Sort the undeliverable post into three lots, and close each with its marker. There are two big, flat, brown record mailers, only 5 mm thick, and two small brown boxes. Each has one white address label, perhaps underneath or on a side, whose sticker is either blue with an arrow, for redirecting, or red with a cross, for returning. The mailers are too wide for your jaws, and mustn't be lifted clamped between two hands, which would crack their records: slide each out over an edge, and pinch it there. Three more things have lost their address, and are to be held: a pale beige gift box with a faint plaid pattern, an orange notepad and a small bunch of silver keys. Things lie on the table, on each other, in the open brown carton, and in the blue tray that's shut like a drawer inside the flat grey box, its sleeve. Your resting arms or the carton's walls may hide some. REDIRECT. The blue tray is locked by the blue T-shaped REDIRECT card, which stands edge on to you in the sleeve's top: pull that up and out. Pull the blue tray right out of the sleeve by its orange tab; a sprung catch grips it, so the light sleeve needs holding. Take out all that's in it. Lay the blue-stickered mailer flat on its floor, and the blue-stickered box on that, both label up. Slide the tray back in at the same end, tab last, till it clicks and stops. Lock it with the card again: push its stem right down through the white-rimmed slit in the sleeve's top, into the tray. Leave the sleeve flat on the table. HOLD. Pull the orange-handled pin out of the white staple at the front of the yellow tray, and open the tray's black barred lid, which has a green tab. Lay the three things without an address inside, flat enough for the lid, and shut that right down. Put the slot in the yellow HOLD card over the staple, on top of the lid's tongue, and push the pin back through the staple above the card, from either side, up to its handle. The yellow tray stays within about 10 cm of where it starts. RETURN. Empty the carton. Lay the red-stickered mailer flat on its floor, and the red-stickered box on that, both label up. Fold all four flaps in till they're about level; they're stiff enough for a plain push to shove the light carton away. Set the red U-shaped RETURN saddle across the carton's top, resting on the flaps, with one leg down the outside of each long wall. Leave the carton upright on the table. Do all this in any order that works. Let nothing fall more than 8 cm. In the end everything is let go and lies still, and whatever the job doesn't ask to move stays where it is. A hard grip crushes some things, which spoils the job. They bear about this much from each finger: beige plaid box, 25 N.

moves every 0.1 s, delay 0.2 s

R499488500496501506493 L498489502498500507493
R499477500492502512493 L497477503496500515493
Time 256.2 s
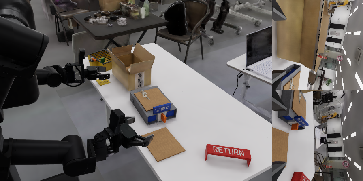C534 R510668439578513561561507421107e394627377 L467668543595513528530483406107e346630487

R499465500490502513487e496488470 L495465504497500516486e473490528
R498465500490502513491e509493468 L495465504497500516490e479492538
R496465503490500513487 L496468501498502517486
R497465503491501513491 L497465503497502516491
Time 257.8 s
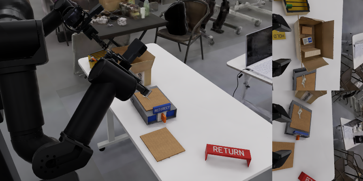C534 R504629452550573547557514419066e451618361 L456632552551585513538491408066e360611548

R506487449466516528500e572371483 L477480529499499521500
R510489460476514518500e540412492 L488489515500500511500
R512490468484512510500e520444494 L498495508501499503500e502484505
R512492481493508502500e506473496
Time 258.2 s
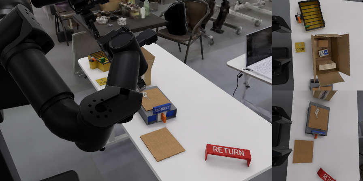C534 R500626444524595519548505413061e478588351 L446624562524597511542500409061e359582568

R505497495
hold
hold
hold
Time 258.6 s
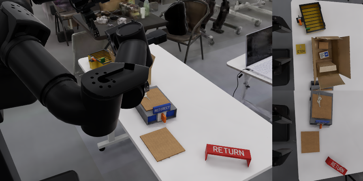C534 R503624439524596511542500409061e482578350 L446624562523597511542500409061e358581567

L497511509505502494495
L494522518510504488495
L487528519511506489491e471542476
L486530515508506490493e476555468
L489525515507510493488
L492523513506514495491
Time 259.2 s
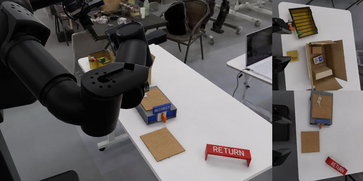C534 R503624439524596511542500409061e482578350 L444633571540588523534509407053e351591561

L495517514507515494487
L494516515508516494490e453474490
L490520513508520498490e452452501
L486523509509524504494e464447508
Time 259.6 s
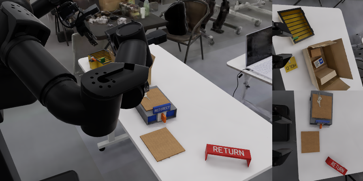C534 R503624439524596511542500409061e482578350 L443640577551583523521514403039e345600553

L486525505507523509493e483457510
L488523506505518509495
L490520509504516508494
L490520510504516507500
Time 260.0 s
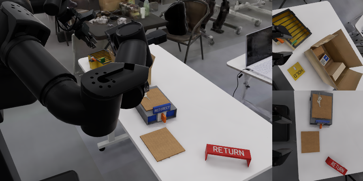C534 R503624439524596511542500409061e482578350 L440647582553583517490526404031e335585555

L491519511505516508495
L490519511504515509500
L493516509504514511500
L493514508504512513500
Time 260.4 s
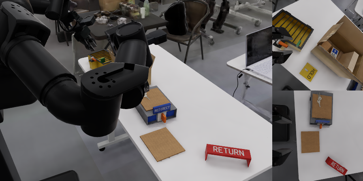C534 R503624439524596511542500409061e482578350 L438654586547588510464530411026e337578559

L495511507505513514500
L495511507505513514500
L495511506504511512500
L496510506503509510500
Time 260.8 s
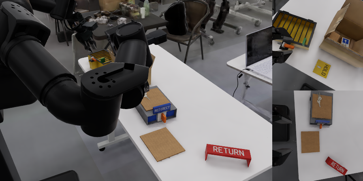C534 R503624439524596511542500409061e482578350 L436658589534594509446527420025e343572564

L495510504502508509500
L496508504502507508500
L496508504502506507500
L496508504502506507500
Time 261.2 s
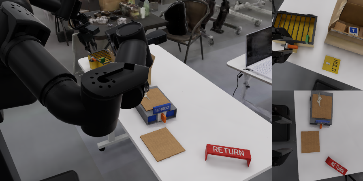C534 R503624439524596511542500409061e482578350 L434661592521597510432522430025e351568568

L496508504502506507500
L497505502501504505500
L498503500
L498502500
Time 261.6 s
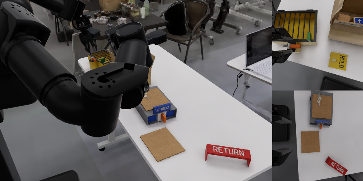C534 R503624439524596511542500409061e482578350 L434663593514598511425518436025e355567569

L498501499
L498501499
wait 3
L500512501
L501524502500499500500
L501527503
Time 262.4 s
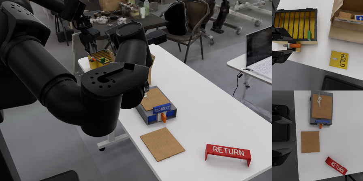C534 R503624439524596511542500409061e482578350 L434665593514598511425518436025e358566570

L501525503
L501517502
L500512501
L500505501
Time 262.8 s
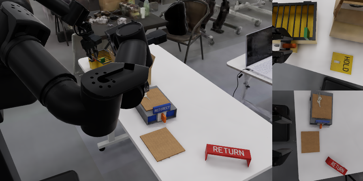C534 R503624439524596511542500409061e482578350 L434674594513599511425517436025e364565571

hold
L501500500500500499494
L501500500500500499494
L500500500500500500488
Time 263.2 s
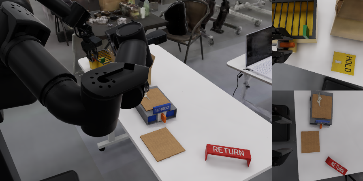C534 R503624439524596511542500409061e482578350 L434676594513599511425517436024e366565572

L500500500500500500489
L501500500500500500490
L501500500500500500493
L500500500500500500493
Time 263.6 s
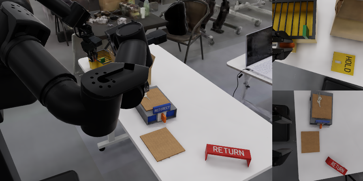C534 R503624439524596511542500409061e482578350 L434676594513598511425517436013e366565572

L500500500500500500495
L500500500500500500495
L501500499500500500504
L503501497
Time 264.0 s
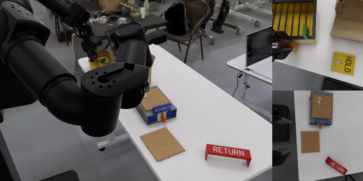C534 R503624439524596511542500409061e482578350 L434676594513598511425517436012e366565572

L506501493
L508500490
L509500488
L507500491
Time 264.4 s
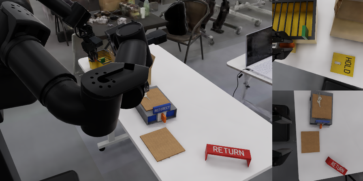C534 R503624439524596511542500409061e482578350 L436676593513598511426517436012e368565572

L506500493
L505500493
L506500493
L506500493
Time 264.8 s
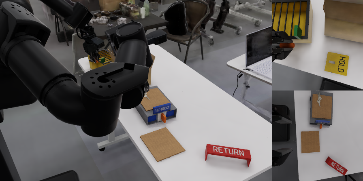C534 R503624439524596511542500409061e482578350 L438676590513598511425517436012e370565572

L505499495
L503499497
L502499499
hold
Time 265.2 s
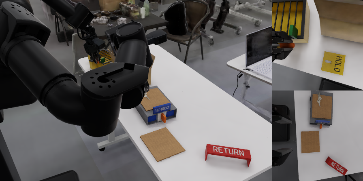C534 R503624439524596511542500409061e482578350 L439676588513599511425517436012e371564572

hold
L501490498
L500481496
L502489489499502501500
L503503482497503504500
L503517477495505507500
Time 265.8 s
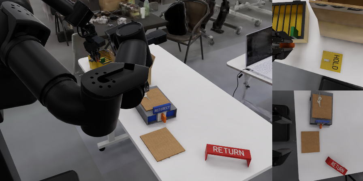C534 R503624439524596511542500409061e482578350 L440672586513599511425516436012e372564572

L503524478495505507500
L503525481496504506500
L502517487498503504500
L501515492498502503500
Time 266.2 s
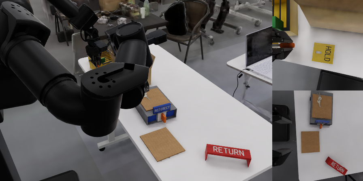C534 R503624439524596511542500409061e482578350 L441680577504600503420505440012e380564572

L501515495
L500515496499501501500
L500512496
L500509497500501501500
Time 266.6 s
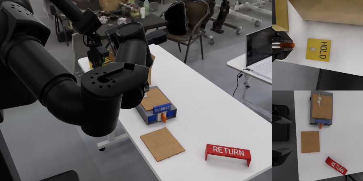C534 R503624439524596511542500409061e482578350 L442685574502600501418502442012e386566572

L500508498500501501500
L501506498
L500506500
L500507500
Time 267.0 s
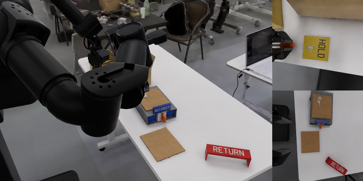C534 R503624439524596511542500409061e482578350 L442689573500600501418501443012e388568571

L500507500
L500504500499500501524
L501501501499500500524
L500500501500500500518
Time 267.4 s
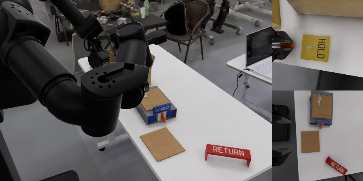C534 R503624439524596511542500409061e482578350 L442691573500600500418500443017e390569571

L500500500500500500505
hold
hold
hold
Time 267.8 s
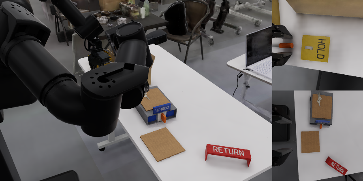C534 R503624439524596511542500409061e482578350 L442691573500600500418500443034e389568571

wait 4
L500486500
L500471500
L502467503500497497500
L502470504500494494500
L499481504499489490500
L500489503499486487500
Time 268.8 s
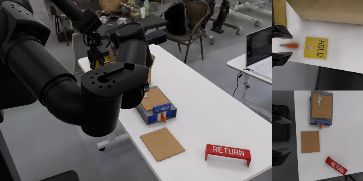C534 R503624439524596511542500409061e482578350 L442680573503600500420502440034e382565572

L499494503498485488500
L500495503498485487500
L498496503498485487500
L496498502498485488500
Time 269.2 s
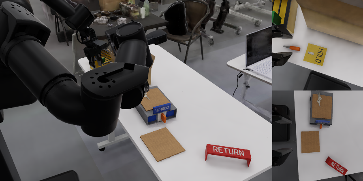C534 R503624439524596511542500409061e482578350 L443677575522598501436515425034e369566572

L498497502498485487500
L498497502498485487500
L496497503497485488500
L496497503497485488500
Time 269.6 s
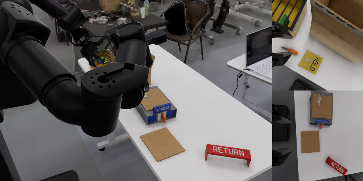C534 R503624439524596511542500409061e482578350 L442675576540592505458523413034e359568570

L497498503498485488500
L496499502498486488500
L495499502498486488496
L494500502498485488500
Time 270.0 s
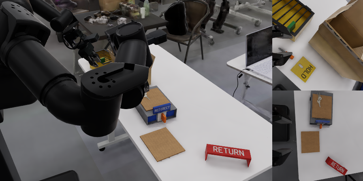C534 R503624439524596511542500409061e482578350 L443673578555583513482527405034e351569568

L494500501497485489500
L494500501497485489500
L495500502498486488500
L494501502498486488500
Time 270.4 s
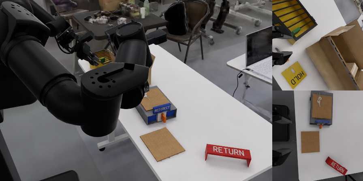C534 R503624439524596511542500409061e482578350 L442671579566572524508525404031e348570566

L494501502497486489500
L494501502497486489500
L495501501498486489500
L495503500498486489500
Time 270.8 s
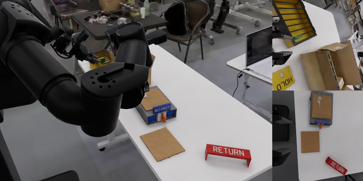C534 R503624439524596511542500409061e482578350 L442669581572559537533518407031e352572568

L495503499498487489500
L494504499498487490500
L494504499497486489500
L497502499497487489500
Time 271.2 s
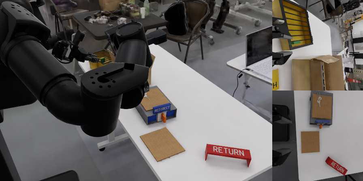C534 R503624439524596511542500409061e482578350 L440668583572546552555508417031e362576570

L497504498498493494500
L499504498
L499502499
hold
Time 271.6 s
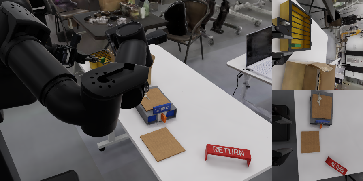C534 R503624439524596511542500409061e482578350 L439669583570541559565500424031e369582569

hold
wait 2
L505503503506500494500
L509506507511500488500
L509512504512501487500
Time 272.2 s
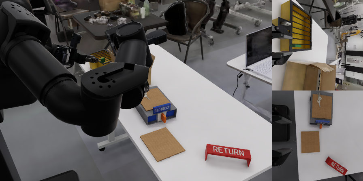C534 R503624439524596511542500409061e482578350 L440668584571535561566500425031e372586568

L507513505513501486500
L509512506511501488500
L509511507509501491500e499540472
L511508510505500495500e494523483
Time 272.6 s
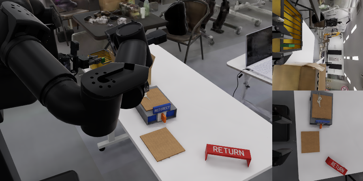C534 R503624439524596511542500409061e482578350 L445671587576509564565500424031e380602561

L509507514
L507503508
L503500502500500500495
L501500500500500501495
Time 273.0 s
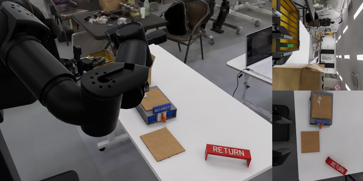C534 R503624439524596511542500409061e482578350 L449673591576503565565500424031e380610555

L500500501500500501495
L500499502500500500495
L499499502500500500495
L500500501501500500495
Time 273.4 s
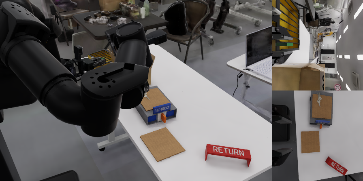C534 R503624439524596511542500409061e482578350 L450673590576504564564500423026e380610555

L500500501501500500495
L500500499500500500495
L500501498499500500495
L500500499500500500495
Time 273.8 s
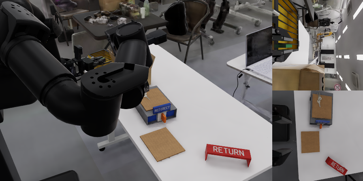C534 R503624439524596511542500409061e482578350 L449673591576503565565501424020e380610555

L500500501500500500495
L500500501500500500495
L500500500500500500495
L500500500500500500495
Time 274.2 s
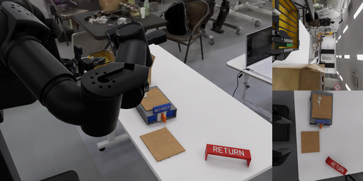C534 R503624439524596511542500409061e482578350 L450673591576504564564500423014e380610555

L500500500500500500495
L500500500500500500495
L500500500500500500495
L500500500500500500495
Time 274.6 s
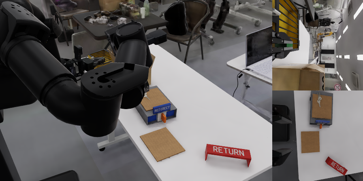C534 R503624439524596511542500409061e482578350 L449673591576504564565500424008e380610555

L500500500500500500495
L502493501500500500508
L503485503
L505479505e488483513
L506478506e486483512
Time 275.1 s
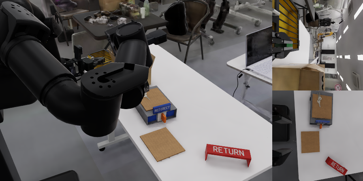C534 R503624439524596511542500409061e482578350 L450672591576504564564501423008e379608557

L504485505
L501494503
L501497502
L501497502
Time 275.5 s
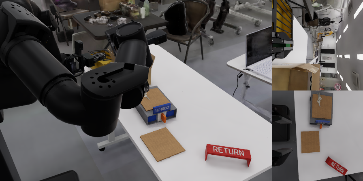C534 R503624439524596511542500409061e482578350 L451667591577504564564500423008e376604560

L501498502
L501498502
L500498502
L500498501
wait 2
L503493503495500506504
L506487506490500512500
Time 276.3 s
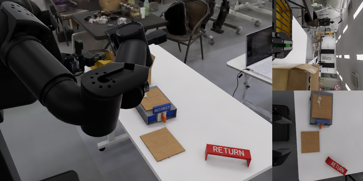C534 R503624439524596511542500409061e482578350 L451666592577504564564500423008e375600562

L508481507488500514500
L509481507488499514500
L510481508488499513500
L510481508488500513500
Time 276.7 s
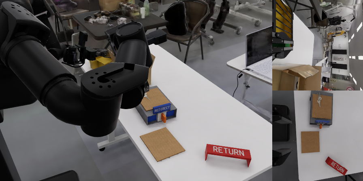C534 R503624439524596511542500409061e482578350 L454662594574525562564501423008e369588567

L511482509488500513500
L513482510488500513500
L514483511489500513500
L515484511489500513500
